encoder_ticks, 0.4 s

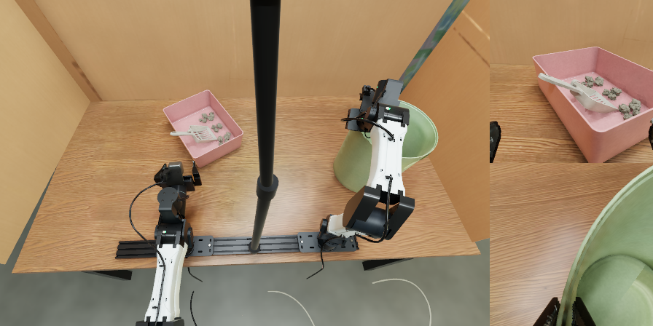R joints -20 77 81 -55 -7 -7, 339 -350 286, 62 -12 -77, -18 -98 0, 6. L joints -2 1 2 -5 -5 0, 241 260 184, 100 5 -7, 5 -100 1, 93. Camera -189 48 909, 51 -2 -86, -3 -100 0
1825,2922,2965,1425,1963,1972,6,2027,2057,2067,1995,1996,2044,93

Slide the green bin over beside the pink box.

1932,2935,2996,1417,1949,1994,0,2027,2057,2067,1995,1996,2044,93
